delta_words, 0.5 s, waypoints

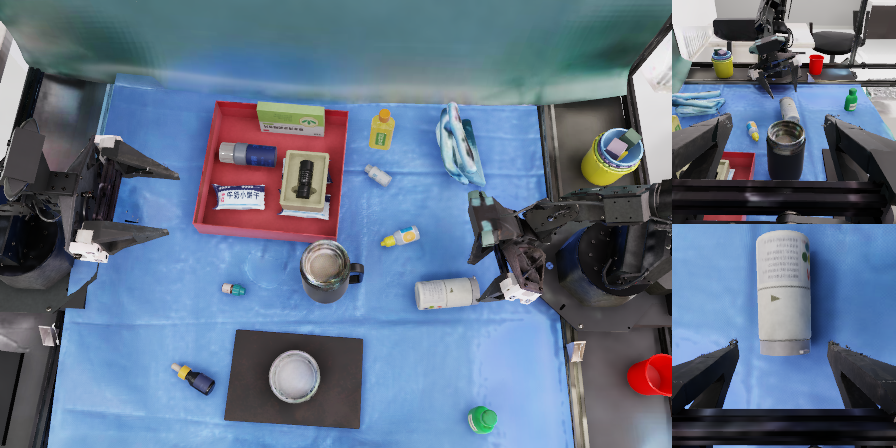R 238 876 239, -47 84 -28, -7 28 96, 65. L -207 641 270, 100 6 -6, -6 1 -100, 69. Camera 942, 1 94 35, 100 -1 0

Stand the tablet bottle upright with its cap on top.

R left 4 up 3 tipaway 0 L right 0
